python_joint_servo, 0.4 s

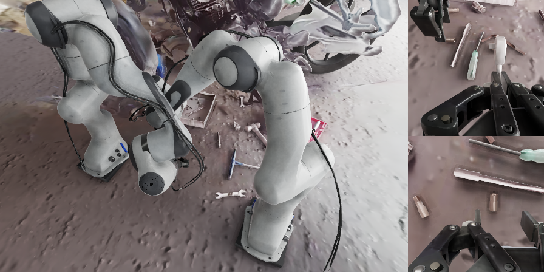R joints 58 30 18 -118 -17 146 -19, 144 188 51, 0 0 -100, -97 -26 0, 54. L joints -78 8 -30 -143 41 109 21, 32 39 122, 70 25 -67, 34 -94 0, 7. Camera -437 -309 898, 61 29 -74, 43 -90 1
right.servo_j([1.004, 0.521, 0.313, -2.051, -0.290, 2.541, -0.338])
right.gripper.move(0.054)
left.servo_j([-1.358, 0.147, -0.528, -2.503, 0.722, 1.894, 0.360])
left.gripper.move(0.007)

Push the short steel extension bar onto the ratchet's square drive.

right.servo_j([0.964, 0.579, 0.309, -1.945, -0.334, 2.482, -0.521])
right.gripper.move(0.026)
left.servo_j([-1.358, 0.148, -0.528, -2.502, 0.722, 1.893, 0.360])
left.gripper.move(0.000)
